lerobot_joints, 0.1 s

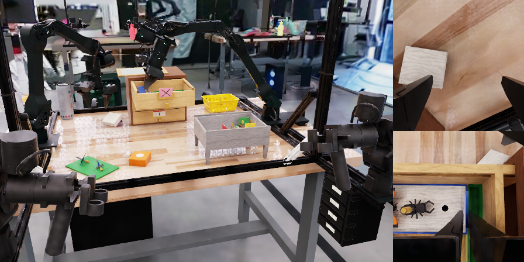R joints -10 124 121 -62 -4 -9, 89 51 177, 1 43 -90, 100 -2 1, 3. L joints 44 98 68 -59 -1 169, 212 243 81, 2 -1 -100, 56 83 0, 80. Camera -1255 228 503, 90 -26 -36, -27 -96 0
{"right_j1.pos": -10.2, "right_j2.pos": 124.1, "right_j3.pos": 121.2, "right_j4.pos": -61.7, "right_j5.pos": -4.2, "right_j6.pos": -9.4, "right_grip.pos": 4, "left_j1.pos": 44.3, "left_j2.pos": 97.5, "left_j3.pos": 67.8, "left_j4.pos": -59.2, "left_j5.pos": -0.9, "left_j6.pos": 168.5, "left_grip.pos": 100}

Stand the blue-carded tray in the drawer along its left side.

{"right_j1.pos": -10.2, "right_j2.pos": 124.1, "right_j3.pos": 121.2, "right_j4.pos": -61.6, "right_j5.pos": -4.2, "right_j6.pos": -9.4, "right_grip.pos": 0, "left_j1.pos": 44.3, "left_j2.pos": 97.5, "left_j3.pos": 67.8, "left_j4.pos": -59.2, "left_j5.pos": -0.9, "left_j6.pos": 168.5, "left_grip.pos": 99}
